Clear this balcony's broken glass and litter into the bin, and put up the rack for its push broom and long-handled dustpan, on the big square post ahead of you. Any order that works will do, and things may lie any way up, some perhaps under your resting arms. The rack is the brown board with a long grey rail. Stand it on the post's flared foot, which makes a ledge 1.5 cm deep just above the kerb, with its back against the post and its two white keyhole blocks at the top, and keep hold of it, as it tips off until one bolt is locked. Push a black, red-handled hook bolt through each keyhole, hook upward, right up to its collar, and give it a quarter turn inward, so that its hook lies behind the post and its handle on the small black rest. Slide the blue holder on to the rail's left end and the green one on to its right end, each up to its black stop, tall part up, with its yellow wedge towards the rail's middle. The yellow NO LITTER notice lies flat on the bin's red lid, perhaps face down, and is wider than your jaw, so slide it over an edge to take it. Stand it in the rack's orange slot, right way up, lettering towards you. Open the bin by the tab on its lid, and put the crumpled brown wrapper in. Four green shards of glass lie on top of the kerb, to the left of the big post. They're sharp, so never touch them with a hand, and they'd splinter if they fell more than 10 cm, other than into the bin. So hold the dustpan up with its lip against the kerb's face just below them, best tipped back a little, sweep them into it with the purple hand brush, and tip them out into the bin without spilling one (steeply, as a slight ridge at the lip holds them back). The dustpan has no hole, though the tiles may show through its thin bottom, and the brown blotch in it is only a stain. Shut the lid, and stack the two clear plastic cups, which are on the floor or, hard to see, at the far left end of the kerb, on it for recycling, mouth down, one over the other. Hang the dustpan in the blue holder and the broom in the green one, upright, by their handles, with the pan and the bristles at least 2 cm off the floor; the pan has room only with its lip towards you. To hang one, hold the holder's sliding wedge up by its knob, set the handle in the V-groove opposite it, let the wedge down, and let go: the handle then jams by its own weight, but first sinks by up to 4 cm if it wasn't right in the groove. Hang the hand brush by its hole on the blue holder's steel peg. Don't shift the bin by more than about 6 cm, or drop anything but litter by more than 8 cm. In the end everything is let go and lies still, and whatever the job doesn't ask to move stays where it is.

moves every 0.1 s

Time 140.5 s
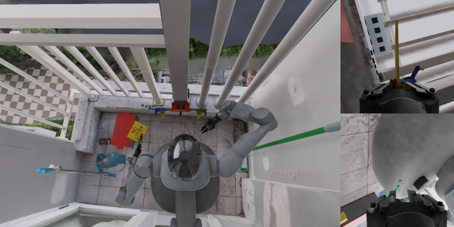C575 R534884314429550450518444419025e618774308 L418900317524487596521404482004e408832199

R480485502500502504500 L518492499504506504497e502503502
R481485503501502503500 L517492500504506504497e502503502
R475480504501503505500 L521491499505508505497
R470477503501503506500 L525490498506510506497
R481485502500502503500 L516492500504506504497
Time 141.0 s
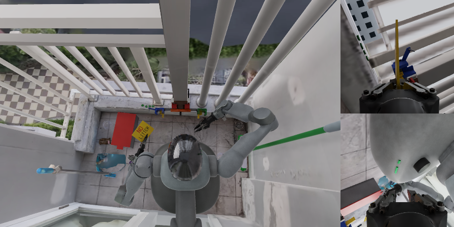C575 R523876315424545453518446418025e618772308 L428898315537484591526407474004e407832200

R481483502500502504500e504502496 L515493499504506504497
R476479504500503505500e505503495 L522491498505509505497
R471475504499504507500 L523489499506510506497
R482484502499503505500 L515490500504506504497
R494495500 L521489499505508505497
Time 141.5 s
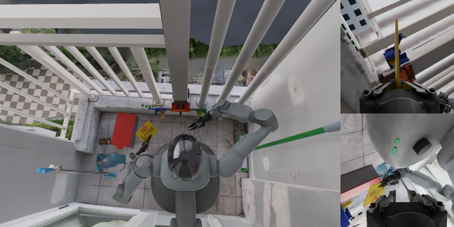C575 R513867317418538457519446418025e619773306 L438896313551484584530412465004e404831203

L533488496507513508497
L522489499506509505497
L521488500506509505497
L531489495506514508497
L536484497508516509497
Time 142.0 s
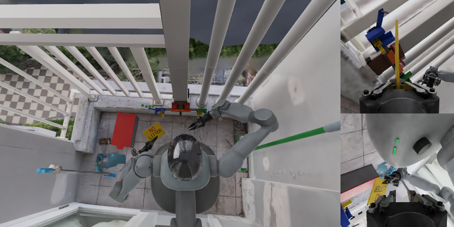C575 R513867317418538457518446418025e619773306 L452894309570486570533420450004e398830206

L537483497508515509497
L523487499506509505497
L523486498506509504497
L531486495506513507497
L523485499505509505497
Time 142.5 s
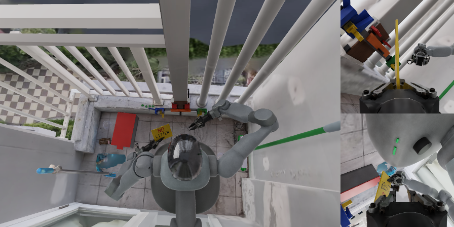C575 R513867317418538457518446418025e620773306 L465890307584491553532429437004e392827210

L523483499506509505497
L531484494507513507497
L523483497506510504497e486493512
L522484499505509504497e487493512
L525487496505510506497
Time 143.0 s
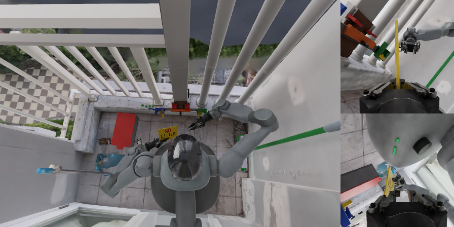C575 R513867317418538457518446418025e620773306 L476886304593498537528438427004e386824215

L525482497505510504497
L515487498503506502497
L512489499503505502497
L513491498503505502497
L514489499503505501497
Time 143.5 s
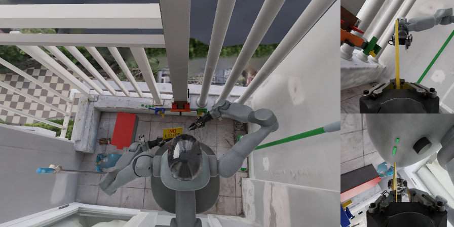C575 R513867317418538457518446418025e620773306 L483883303596503528524442422004e383822219

L512491498503504501497
L510491499503504501497
L509491499502504501497
L508492500502504501497
L509492499502503501497
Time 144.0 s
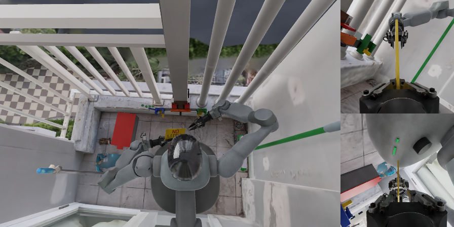C575 R513867317418538457518446418025e620773306 L487881302597506522522445419004e382822221

L508492499502503501497
L505493499
L503494500
L502495500
L502495499
L502496500
L502496500
L502496500
L502496500
L502496500
L502496499
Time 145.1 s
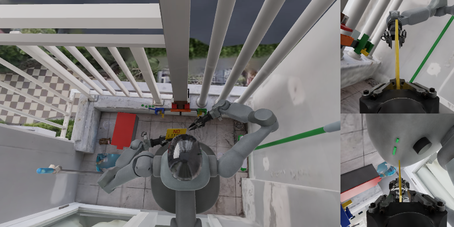C575 R513867317418538457518446418025e619773306 L488880302598506520520446418004e382822222

L501497499
hold
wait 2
R492505495
R484509490501500500500
R487505489
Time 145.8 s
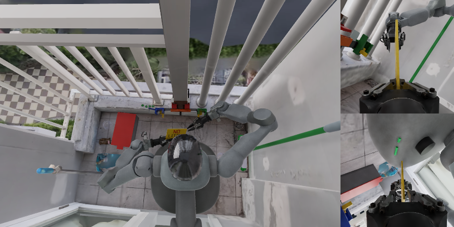C575 R510869316418539458517447417025e619774307 L489880302598506520520446418004e382822222

R489504490
R488506492
R490504491
R491503493
R491504495
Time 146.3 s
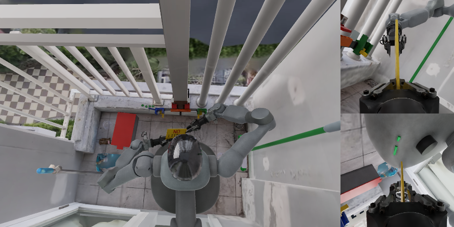C575 R505871313418539458518447417025e617776309 L489880302598506520520446418004e382822222

R492503494
R495501496
R495501496
R494502496
R494502495
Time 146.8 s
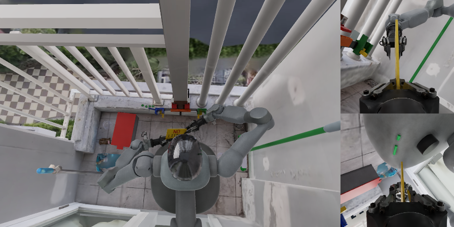C575 R502873312418539458518447417025e616777310 L489880302598506520520446418004e382822222

R494502495
R495502496
R497501497500499501476
R499500498501499501476
R500500499501499500485
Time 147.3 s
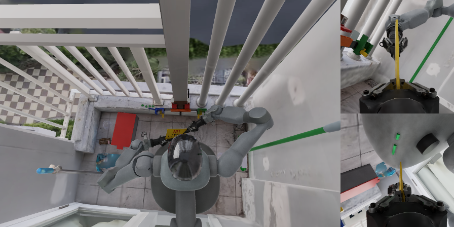C575 R500873310418538457519448417004e615777311 L489880302598506520520447418004e382822222

hold
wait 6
R499492513503502495497 L501500500500500500516
R497484525507503489497 L501500500500500500516
R497483526508503491497 L501500499500500500513
R497483525507502490496 L488500494
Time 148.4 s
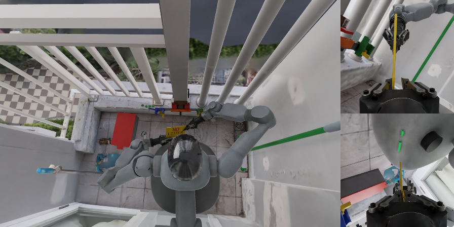C575 R500868316424551461511451413006e614768311 L488879303598506521521447418020e381821222

R497483527507502486496 L476500489
R499483531508501483495 L468502487
R501485529506501483494 L469502486
R498482516502500484500e483473505 L466502495
R499483515502501483500e481474505 L465502495
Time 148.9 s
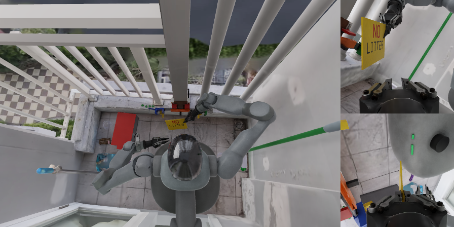C575 R502861329443576469493458409004e607751312 L473877298598505520519446418021e377813221

R499481518502503484500 L478503497
R501481520503504484497 L491504500
R504482525506504491497 L498502501
R505481528509504497497e492472490 L499502501
R507485525508504499497e494473489 L499502501
